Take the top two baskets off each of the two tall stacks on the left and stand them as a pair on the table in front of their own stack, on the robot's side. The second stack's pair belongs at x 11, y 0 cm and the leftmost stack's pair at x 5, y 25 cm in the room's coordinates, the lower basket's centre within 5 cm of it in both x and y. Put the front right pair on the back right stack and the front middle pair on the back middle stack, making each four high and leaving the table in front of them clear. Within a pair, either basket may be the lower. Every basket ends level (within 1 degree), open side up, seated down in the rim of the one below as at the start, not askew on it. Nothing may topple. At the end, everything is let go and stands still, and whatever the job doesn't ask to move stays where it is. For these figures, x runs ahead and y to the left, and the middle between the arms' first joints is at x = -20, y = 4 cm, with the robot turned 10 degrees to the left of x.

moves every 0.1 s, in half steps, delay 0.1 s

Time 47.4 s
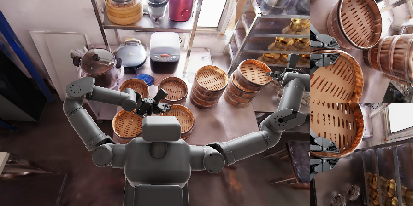C560 R677726439506570571599506486014e621679330 L518757395562570536556494417013e402676364

R500496502
R500496502
R498496502
R498496502
R498496502
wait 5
R500506502 L500506500
R500512502500500502490 L500512500498500498490
R502520500500500504490 L498522498
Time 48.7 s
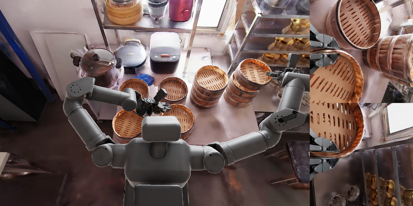C560 R677726440506569572599506486014e621680330 L519756395563569537555494417013e402677365

R502524500500500504490 L494528498496500498490
R500524500 L494526498
R498520500 L496522498
R496516498 L500518494
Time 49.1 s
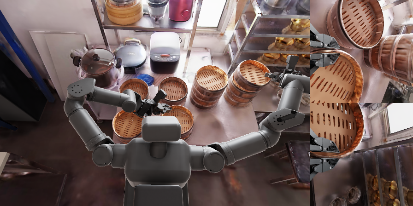C560 R676730440505569572599508486014e621681330 L519760395564568535555492417013e402679365

R492512500 L501514490
R488508501 L503512488
R488508501 L505512486
R492508498500500498490 L503512488502500504490
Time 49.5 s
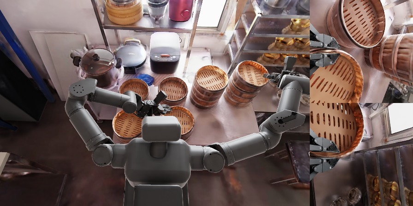C560 R675731440505569572599508486014e622682328 L520762394564568536555492417013e403680366

R492508500500500494490 L501510488504500506490
R492504500499500490490 L501508490506500508490
R490502501497498488490 L500508492510500507490
R492502500498498494490 L500506492506502506490
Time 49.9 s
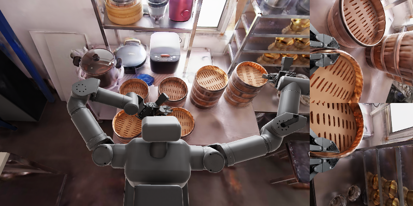C560 R674732440510569571599501485014e623683326 L520762393560569540556500417013e405680367

R496502500 L500506492
R498504500 L498506496
R498504500 L498506496
R498504500 L498504496
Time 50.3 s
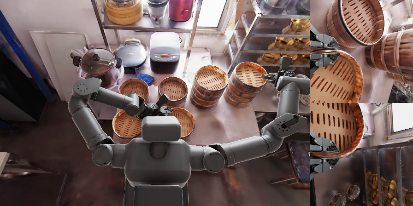C560 R674732440511569571599500485014e623683325 L521763392560569540555500417013e406680368

R496502500 L498504496
R496502500 L496504496
L496504496
L498504496
L498504496
L498504498
L498504498
L498504496
R498502500500500500523 L498504496500500500524
R498502500500500500523 L498504496500500500524
R502502500500500500520 L496506496498500502521
R510502495500502498508 L494508498498500502508
R510502495 L494506498
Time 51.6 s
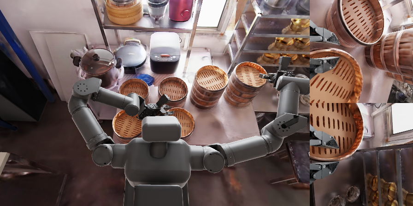C560 R672732441509569572599501486035e623683325 L521762392561569540555500416035e406680368

R510502495 L496506498
R512502495 L494506498
R512502495 L494506498
R512490495 L496494498
R512478495 L496482498
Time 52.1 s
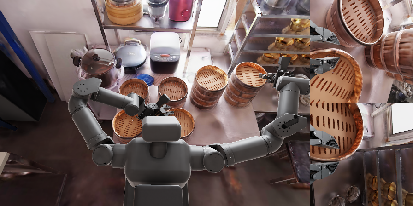C560 R673732441510569571599501486036e623682325 L521762392560569540555500417035e406678367

R506450500 L496456498
R504430500 L494440496
R507426490 L484434497
R511432477 L474440495
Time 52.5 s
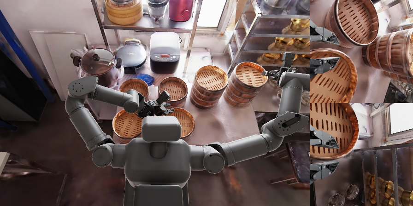C560 R673721440510570571599501486036e623679325 L520751392560569540555500416035e403673364

R516444465 L460452494
R518452459 L454460492
R516468465 L462476492
R511478477 L476484495
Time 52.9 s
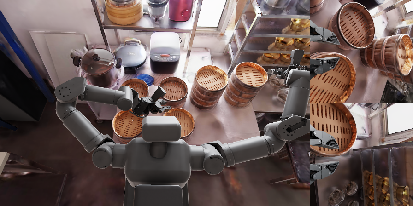C560 R675712433510569571599501486036e623677322 L513742391560569540555500417035e396669358

R507490488 L486496495
R508496494 L492502496
R506502496 L496506494
R506502498 L496506496
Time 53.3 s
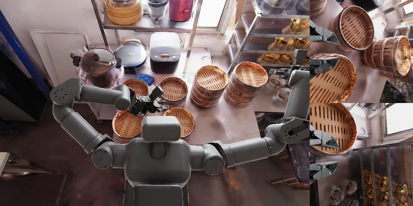C560 R675711432510569572599501486036e624677321 L511741391561569540555500416035e394668356

R508502498 L496506496
R506502498 L496506496
R506502498 L496506496
R506502498 L496506496
R506502498 L496506498
R506502498 L498504500
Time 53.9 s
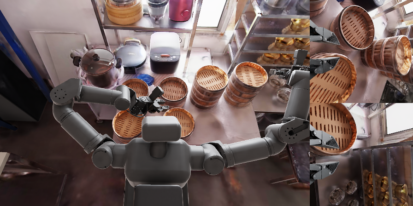C560 R675711432510569572599501486036e624677321 L511741390560569540555500416035e394668355

R506502498 L498504500
R504502498 L498504500
L498504500
L498504500
L498504498
hold
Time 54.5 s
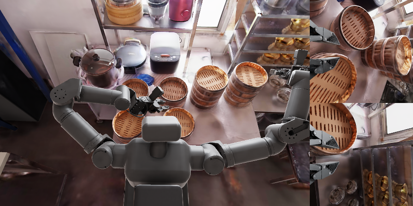C560 R676711431510569572599500485036e624677321 L511742390560569540555500416035e394668355

hold
hold
hold
hold
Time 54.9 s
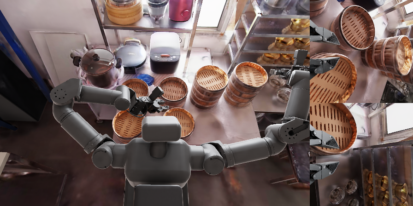C560 R676711431510569571599500485036e624677321 L511742390560569540555500416035e394668355

hold
hold
hold
hold
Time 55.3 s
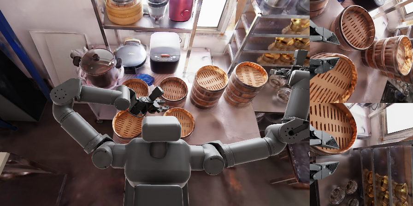C560 R676711431511569571599500485036e624677321 L511742390560569540555500416035e394668355

hold
hold
hold
hold
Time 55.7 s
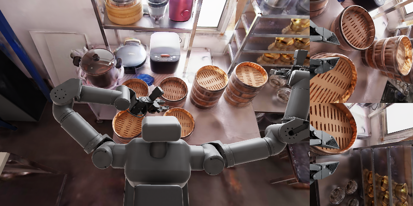C560 R676711431511569571599500485036e624677321 L511742390560569540555500416035e394668355

done
